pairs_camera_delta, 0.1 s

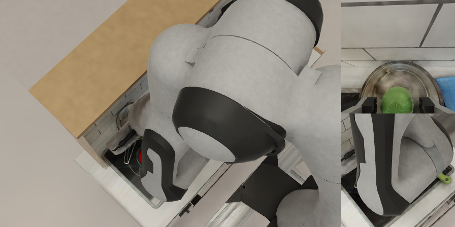R -80 18 1038, -28 9 95, 68 -69 26, 46. Camera 1036, 0 -30 -95

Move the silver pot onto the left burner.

position x=+11 y=-19 z=-36 rotation rx=-0.5 ry=+0.9 rz=+1.1 grip=-5
